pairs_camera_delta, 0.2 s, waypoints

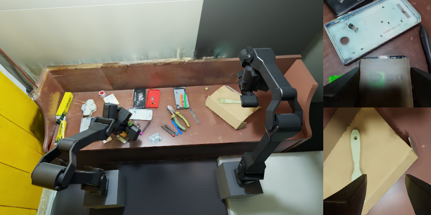R 378 -44 836, 19 55 81, -13 83 -54, 41. L -155 82 917, 40 -2 92, 80 49 -34, 48. Camera 854, -2 -52 -85

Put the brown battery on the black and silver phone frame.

R: position x=+0 y=+0 z=+0 grip=-1 | L: position x=+0 y=+2 z=+5 rotation rx=-0.3 ry=+0.0 rz=+0.2 grip=-43
